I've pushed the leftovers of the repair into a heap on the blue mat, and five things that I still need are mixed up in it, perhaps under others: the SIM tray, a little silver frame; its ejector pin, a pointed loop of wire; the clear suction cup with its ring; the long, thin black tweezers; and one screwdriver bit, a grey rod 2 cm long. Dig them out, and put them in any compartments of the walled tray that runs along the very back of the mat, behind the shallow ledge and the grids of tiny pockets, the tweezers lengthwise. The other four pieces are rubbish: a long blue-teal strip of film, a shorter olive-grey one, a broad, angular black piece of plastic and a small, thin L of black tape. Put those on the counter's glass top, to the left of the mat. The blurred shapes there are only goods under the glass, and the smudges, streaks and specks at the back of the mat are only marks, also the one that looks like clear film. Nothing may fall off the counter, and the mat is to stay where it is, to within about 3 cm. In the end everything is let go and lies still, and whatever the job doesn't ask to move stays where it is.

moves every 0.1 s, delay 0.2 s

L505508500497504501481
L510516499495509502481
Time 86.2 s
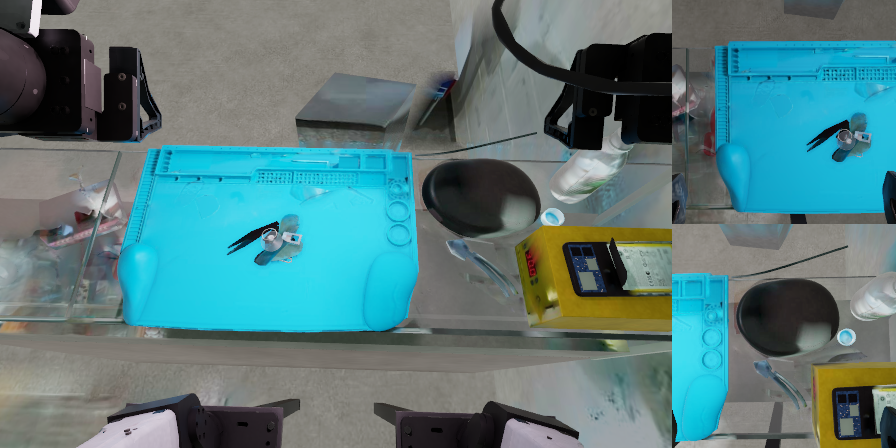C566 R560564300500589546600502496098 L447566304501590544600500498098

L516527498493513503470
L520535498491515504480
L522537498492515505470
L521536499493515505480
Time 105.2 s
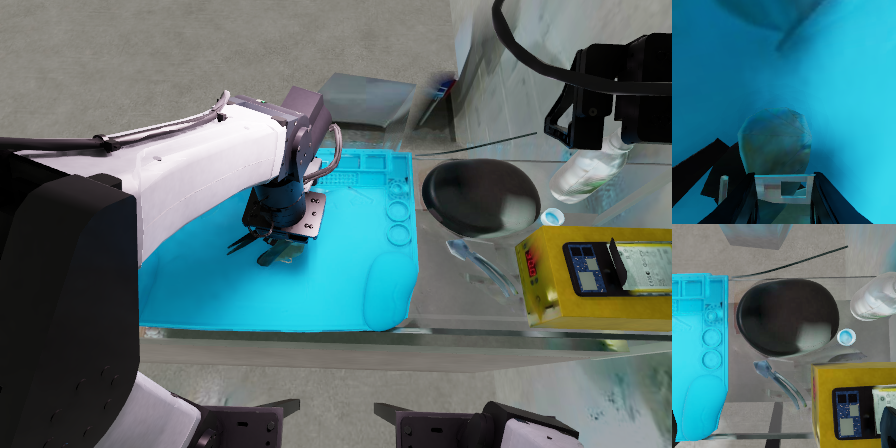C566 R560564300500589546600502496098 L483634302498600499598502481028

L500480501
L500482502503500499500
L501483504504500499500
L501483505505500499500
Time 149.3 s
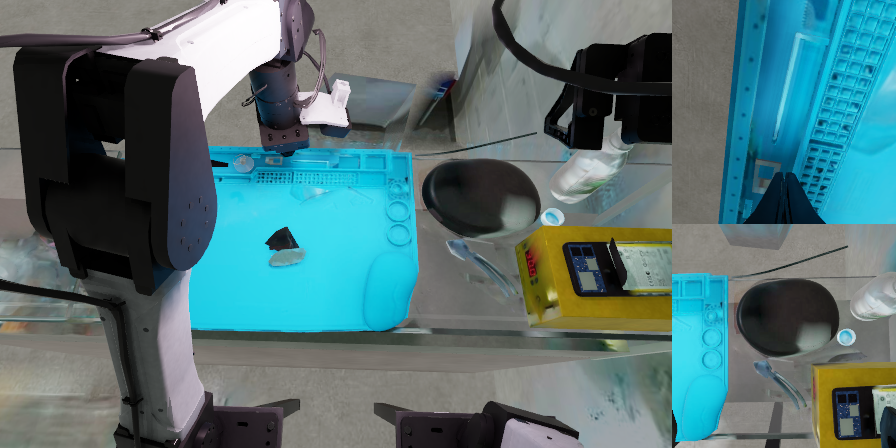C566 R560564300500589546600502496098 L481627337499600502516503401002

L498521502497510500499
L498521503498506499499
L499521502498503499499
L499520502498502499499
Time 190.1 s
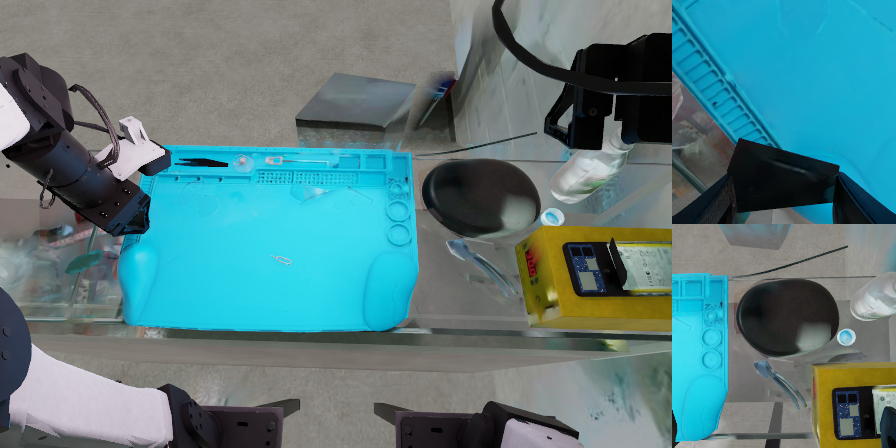C566 R560564300500589546600502496098 L423625305498600502585502447049

L473509499497502498500
L478515498497502498500
L481519498496502498500
L480522499497501498500
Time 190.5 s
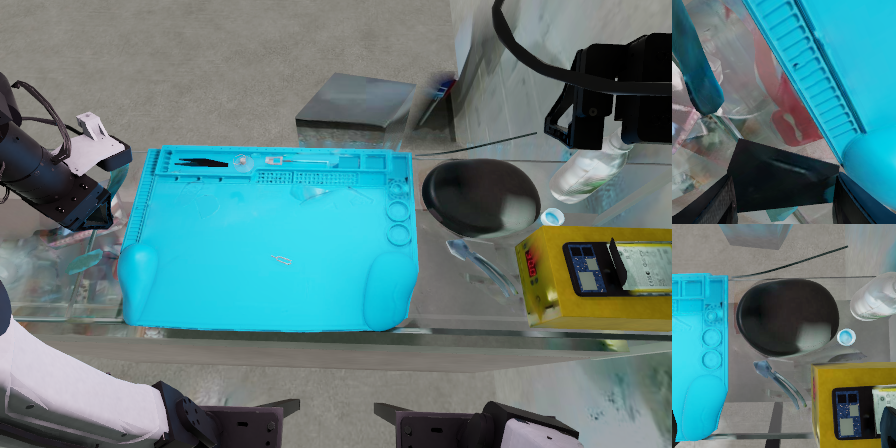C566 R560564300500589546600502496098 L410625307498600502585503448049

L484518499498500498500
L490518500
L494518502499500499500
L495521503
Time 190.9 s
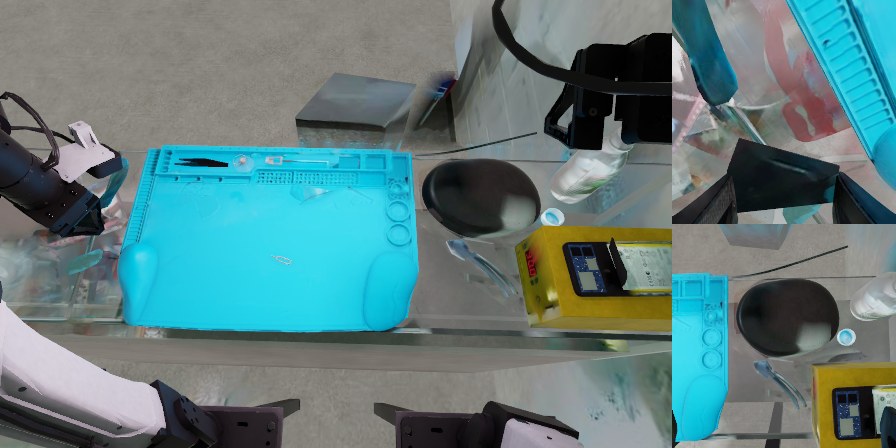C566 R560564300500589546600502496098 L405628306499600500585501448049

L496522501
L497521500
L497521499
L498521498
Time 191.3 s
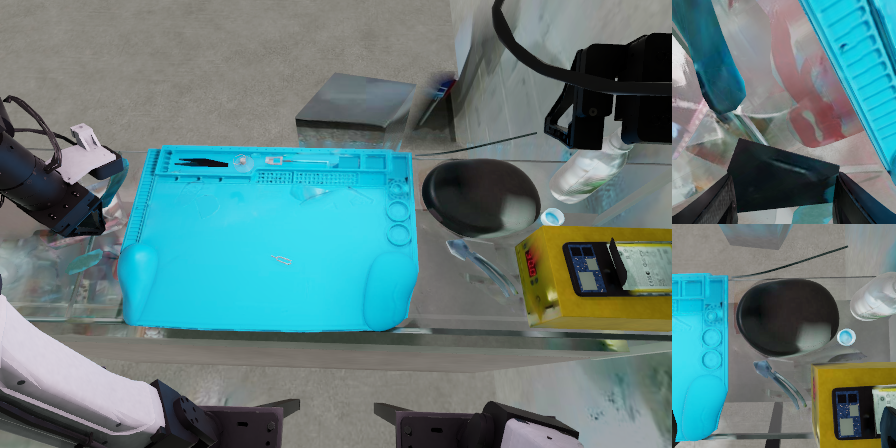C566 R560564300500589546600502496098 L404631307499600501585501447049

L499522497498499498500
L500522497497499498500
L500519496497499498514
L501518495497499498508
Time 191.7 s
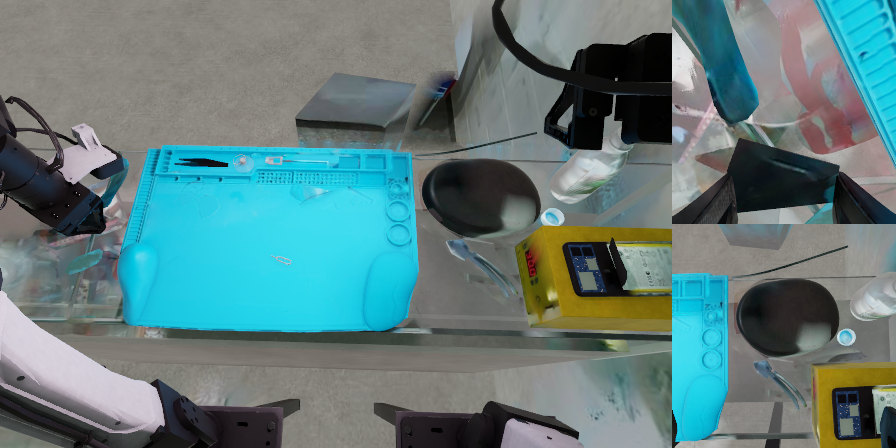C566 R560564300500589546600502496098 L403632308498600502585503447049

L501516495497499498500
L501515495497499498500
L502515494497499498500
L502515494497499498500
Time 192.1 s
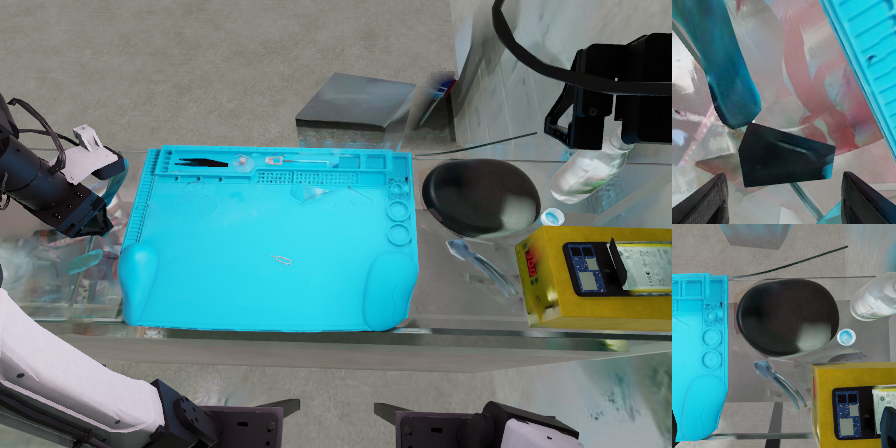C566 R560564300500589546600502496098 L403633309498600502585503447057

L502513494497499498500
L500508496
L499503499
hold
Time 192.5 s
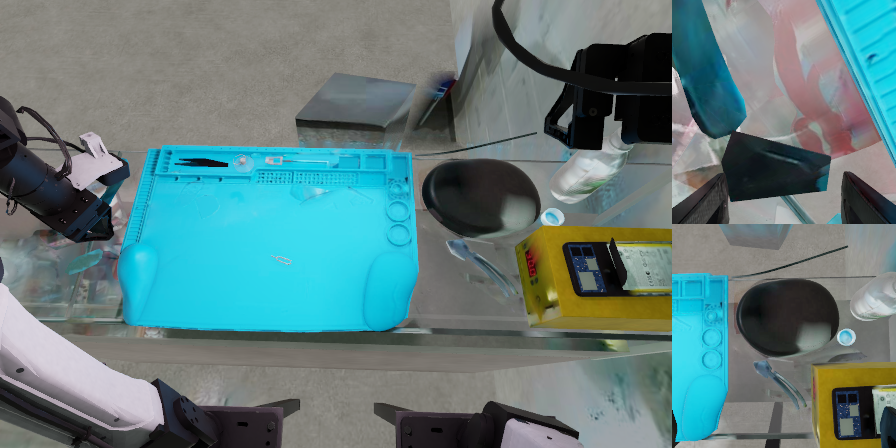C566 R560564300500589546600502496098 L404637307500600499585500447057

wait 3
L499493502
L498487505
L498478504500506500500
L499470504500512500500
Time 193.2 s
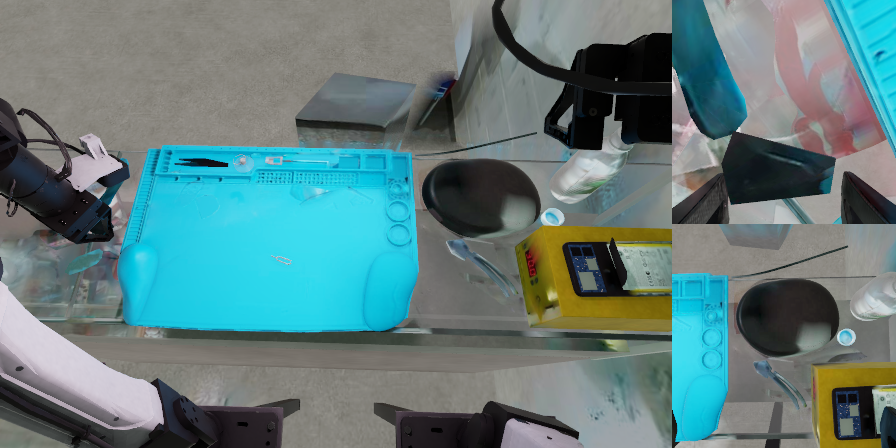C566 R560564300500589546600502496098 L403637307500600499585500448057

L513470499500517500490
L526470495500520500491
L537474492501522500486
L545478492501524500491
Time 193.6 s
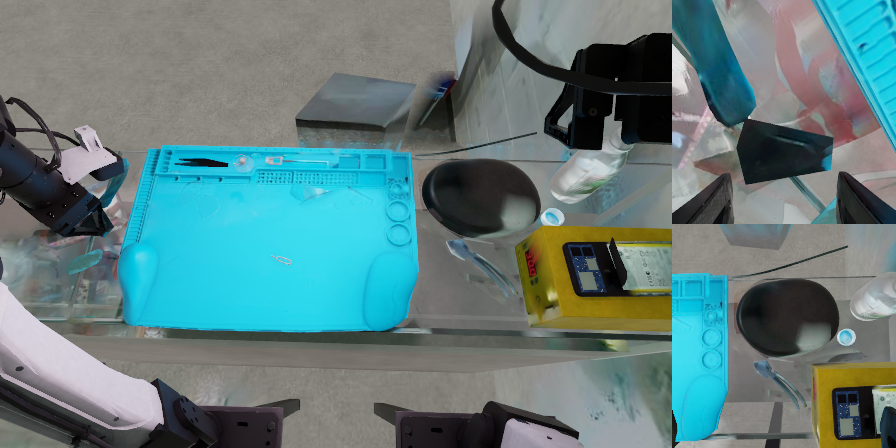C566 R560564300500589546600502496098 L403632308500600498581499441050

L546485491501523500486
L545490491501523500490
L544491492502522500486
L542490495503522501491
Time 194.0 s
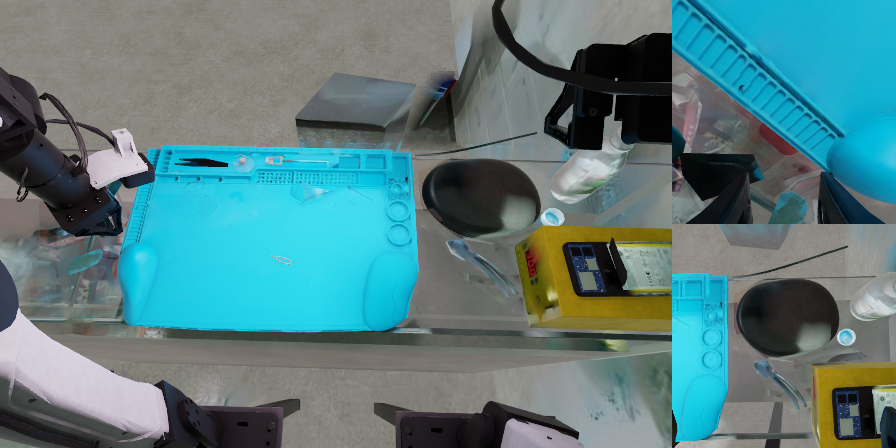C566 R560564300500589546600502496098 L415629305500600498568498427035

L541490497504522501495
L541491497504522501500
L541492496504521501500
L541492496504521500500
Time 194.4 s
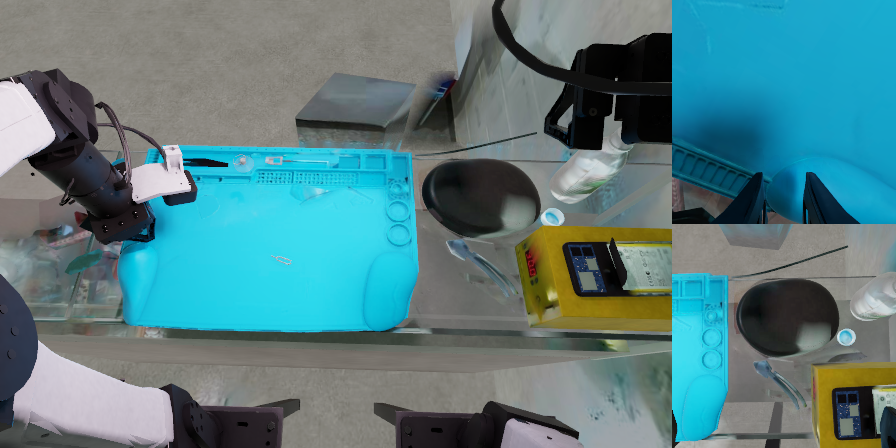C566 R560564300500589546600502496098 L431629301500600496549496413021

L541492496504521500500
L541492496504521500500
L542493495504521500500
L542494495504520500500
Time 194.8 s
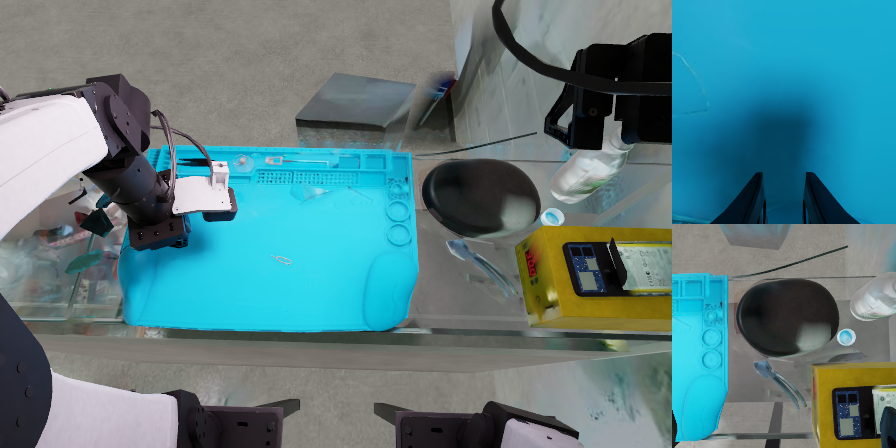C566 R560564300500589546600502496098 L444629299500600496529497404021

L542494495504520500500
L542494495503520499500
L542493494503520499500
L539494494503518499500
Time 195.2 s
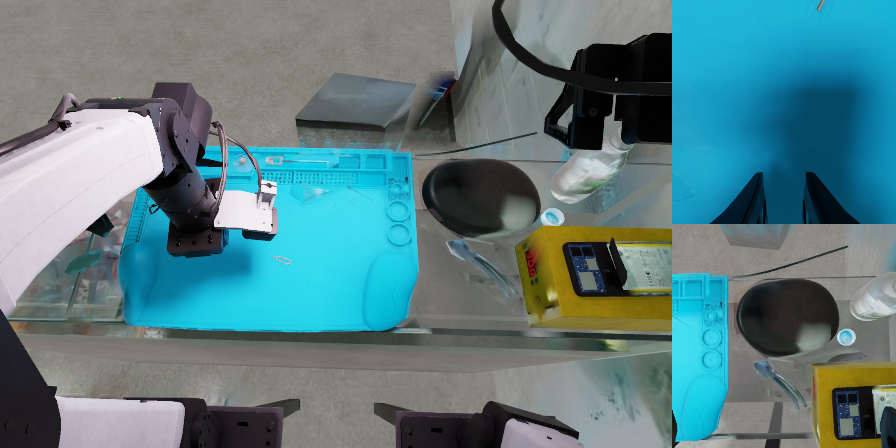C566 R560564300500589546600502496098 L458629297499600497508497400021

L528493495503514499500
L523493497503511499500
L521493498503510499500
L521494498503510499500
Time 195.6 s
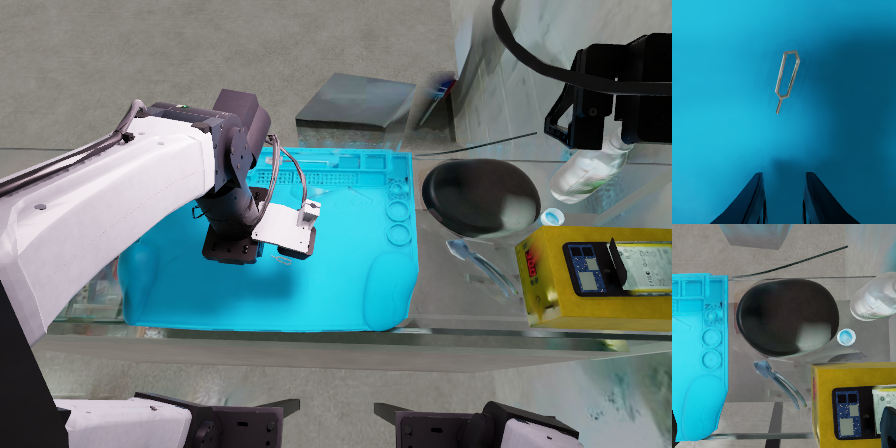C566 R560564300500589546600502496098 L470629295498600497490497401021

L520494498503509499500
L515494499503507499500
L513494499503507498500
L512494500502508498500
